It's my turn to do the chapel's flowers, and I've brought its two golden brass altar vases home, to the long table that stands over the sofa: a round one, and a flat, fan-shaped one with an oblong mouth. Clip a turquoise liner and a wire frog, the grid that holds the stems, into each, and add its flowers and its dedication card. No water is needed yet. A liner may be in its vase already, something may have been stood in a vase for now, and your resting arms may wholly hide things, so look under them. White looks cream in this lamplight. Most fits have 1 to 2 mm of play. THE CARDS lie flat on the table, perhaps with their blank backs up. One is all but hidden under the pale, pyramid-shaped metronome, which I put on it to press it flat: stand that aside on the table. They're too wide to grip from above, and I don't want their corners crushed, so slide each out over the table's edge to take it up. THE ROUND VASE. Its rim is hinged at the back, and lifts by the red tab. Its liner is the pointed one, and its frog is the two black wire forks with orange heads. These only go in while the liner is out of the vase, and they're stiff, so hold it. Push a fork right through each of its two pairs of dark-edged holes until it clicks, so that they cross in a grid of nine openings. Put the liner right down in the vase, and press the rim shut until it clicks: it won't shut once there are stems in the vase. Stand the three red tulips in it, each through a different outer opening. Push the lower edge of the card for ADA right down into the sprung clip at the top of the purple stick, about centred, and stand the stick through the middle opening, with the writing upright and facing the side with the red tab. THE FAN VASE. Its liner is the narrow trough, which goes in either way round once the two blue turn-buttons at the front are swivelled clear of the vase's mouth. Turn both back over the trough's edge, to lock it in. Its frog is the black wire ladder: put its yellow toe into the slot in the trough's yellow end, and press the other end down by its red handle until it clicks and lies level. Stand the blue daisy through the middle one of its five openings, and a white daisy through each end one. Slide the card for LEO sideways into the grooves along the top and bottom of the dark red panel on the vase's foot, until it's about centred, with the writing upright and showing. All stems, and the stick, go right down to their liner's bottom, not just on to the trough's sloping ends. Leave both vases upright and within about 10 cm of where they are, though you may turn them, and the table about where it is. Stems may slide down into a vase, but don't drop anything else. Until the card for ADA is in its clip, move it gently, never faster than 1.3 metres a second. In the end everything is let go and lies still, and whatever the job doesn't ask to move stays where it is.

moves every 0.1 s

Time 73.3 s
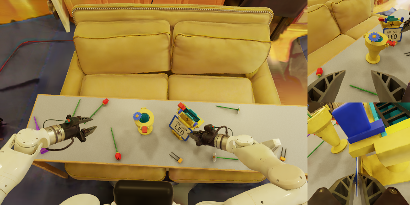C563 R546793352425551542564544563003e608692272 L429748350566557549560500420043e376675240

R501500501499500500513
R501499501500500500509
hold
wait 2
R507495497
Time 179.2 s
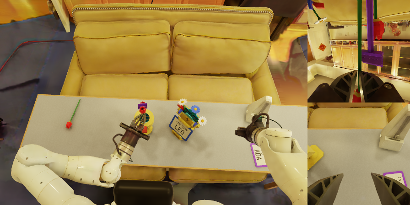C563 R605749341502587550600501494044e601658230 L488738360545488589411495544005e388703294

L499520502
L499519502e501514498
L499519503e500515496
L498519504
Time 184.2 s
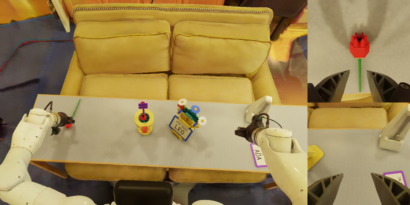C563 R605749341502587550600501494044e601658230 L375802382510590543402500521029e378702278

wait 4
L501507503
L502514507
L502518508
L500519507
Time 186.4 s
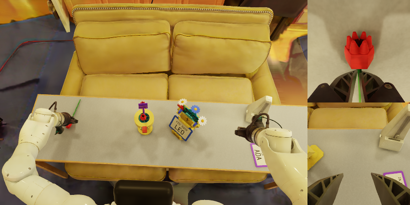C563 R605749341502587550600501494044e601658230 L376810386509590543402500521005e382705284

L508468500500491490496
L519461501500482479496
L528458500498479475496
L534458498497478474496
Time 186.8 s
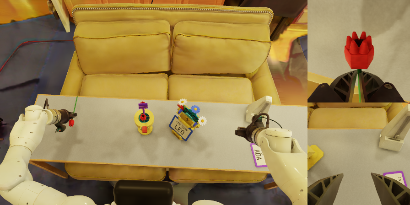C563 R605749341502587550600501494044e601658230 L385795384525587543405530494005e378702278

L542455498496479473496
L545455495494480473496
L549454494492481474496
L552454493490482475496
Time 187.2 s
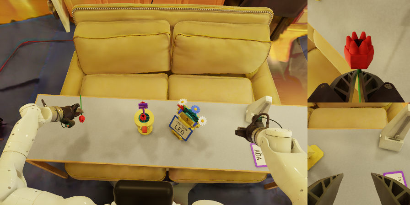C563 R605749341502587550600501494044e601658230 L403778381544579543430560461005e375699271

L556454493489483474496
L557455492488483474496
L555458491487485476496
L556460491487486476496
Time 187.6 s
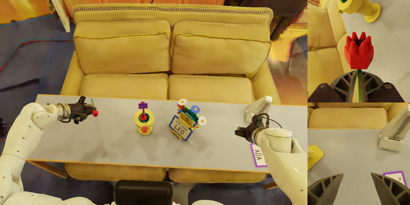C563 R605749341502587550600501494044e601658230 L426760377561568541469568434005e374697267

L556461492485486476496
L557462491483487476496
L557464492482488475496
L557467492481489475496
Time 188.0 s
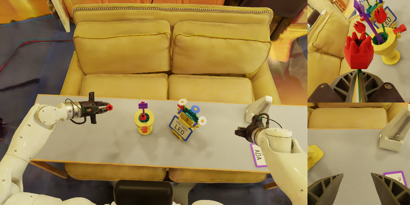C563 R605749341502587550600501494044e601658230 L449746372575554538507550414005e374697267

L554473493479490475496
L551476494479491475496
L542485495479493478496e503510511
L537490495479495479496e504512512
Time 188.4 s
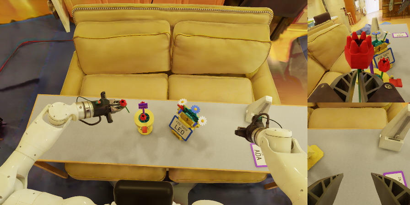C563 R605749341502587550600501494044e601658230 L469737369586538532530512405005e375698271

L526493498484496484496
L515498500489498490496
L506499501495499495496
hold
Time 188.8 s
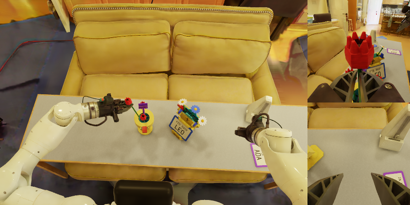C563 R605749341502587550600501494044e601658230 L475737368590532530533494406005e376701273

hold
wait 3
L501507501
L503516501
L505521499
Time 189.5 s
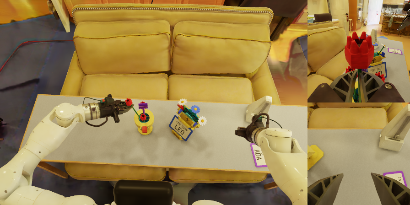C563 R605749341502587550600501494044e601658230 L475740369590532530533495406005e377701274

L504520499
L504518500
L504518500
L505519500
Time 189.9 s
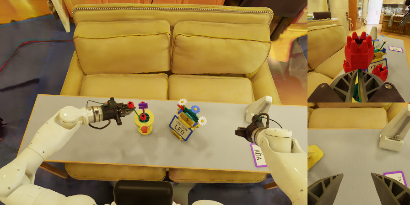C563 R605749341502587550600501494044e601658230 L477747369590531530533495406005e378703276

L505520500
L506521500
L506521500500500501496
L506522500499500503496
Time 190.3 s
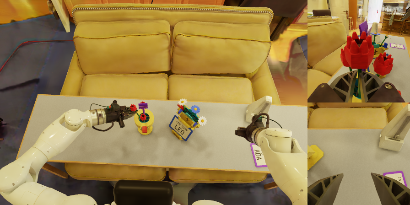C563 R605749341502587550600501494044e601658230 L479756369590533530534495406005e379706278

L507523500499500505496
L508523500499501506496
L508523499499501505496
L504514500
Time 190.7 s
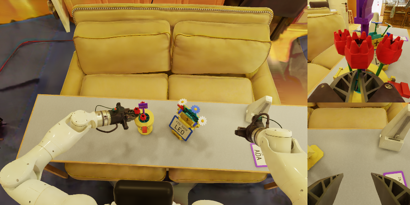C563 R605749341502587550600501494044e601658230 L482764369587539530533497406005e380707281

L501506499
hold
hold
hold
L501500499500500500514
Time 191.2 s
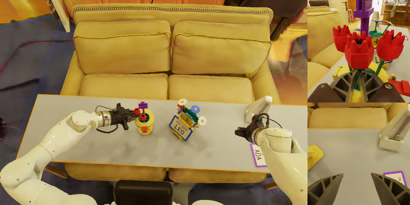C563 R605749341502587550600501494044e601658230 L482765369587539530534497406006e381707281

L501500499500500500513
L501500499500500500509
hold
hold
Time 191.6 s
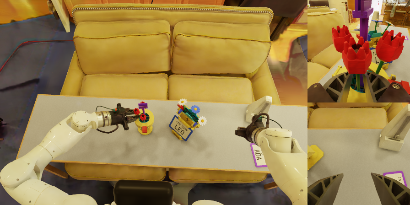C563 R605749341502587550600501494044e601658231 L482765369587539530534497406016e380707281

hold
R511511502497499499516 L493497497
R521523505494498499516 L485494495
R535537508492498500509 L468486489498498504527
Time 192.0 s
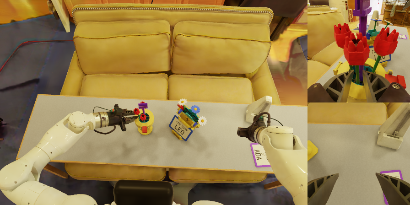C563 R611755342502589545600499497059e604662236 L477764367586541529534496406022e379705277

R546545511491498500500e514523539 L455478483497497507527
R550550511491499500500e512527542 L447474481495494512516
R550550511492499500500 L446477478492492516500
R547552510493499501500 L447476477492492517500
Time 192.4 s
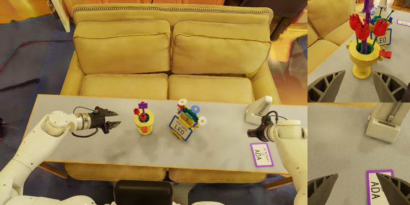C563 R630776345500594533600499501060e609674252 L453757359573561532544494411044e373697262

R547552511493499500500 L447477478492492517500
R540552509493499500500e487518562 L449479480492491518500
R538555507492498499500e480526568 L452481482492491519500
R528547503492498498500e481532554 L468485487493493516500
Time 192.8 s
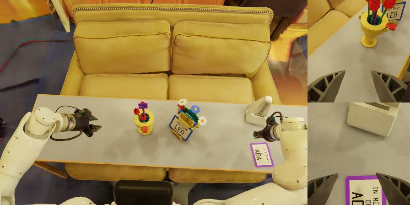C563 R645795348498597525600501504060e607683273 L432751351548582531557497418044e372694253

R519536500494499498500 L481488493495494512500
R508517501 L494493498498497506500
R505505499 L501496501
L502499501
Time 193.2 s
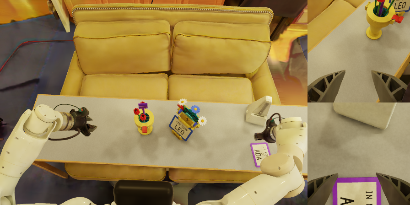C563 R648802348499598521600500504060e604691281 L428749350540586530561500420044e372694254

L501499500
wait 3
R499509501
R499517501
R501521499
